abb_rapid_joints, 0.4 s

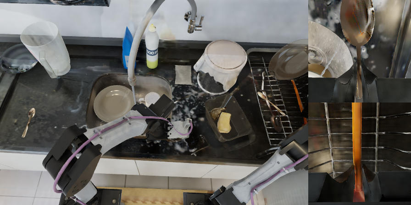R joints -52 142 132 -60 -23 -49, 366 -628 65, 50 -1 -86, 1 -100 2, 12. L joints -42 98 64 -39 13 47, 244 -7 48, 5 -35 -93, -100 1 -6, 7. Camera -32 0 849, 48 1 -88, 4 -100 1
T_ROB_R: MoveAbsJ [-51.8,141.6,131.8,-60.0,-22.8,-48.7], vmax, fine, tool0;
T_ROB_R: g_MoveTo 11.9;
T_ROB_L: MoveAbsJ [-41.8,98.1,63.6,-39.0,13.3,47.1], vmax, fine, tool0;
T_ROB_L: g_MoveTo 7.3;

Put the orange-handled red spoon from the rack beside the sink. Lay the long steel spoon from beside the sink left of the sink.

T_ROB_R: MoveAbsJ [-51.7,138.7,132.0,-60.5,-22.9,-48.5], vmax, fine, tool0;
T_ROB_R: g_MoveTo 0.0;
T_ROB_L: MoveAbsJ [-41.8,95.2,62.4,-38.3,13.1,47.2], vmax, fine, tool0;
T_ROB_L: g_MoveTo 0.0;
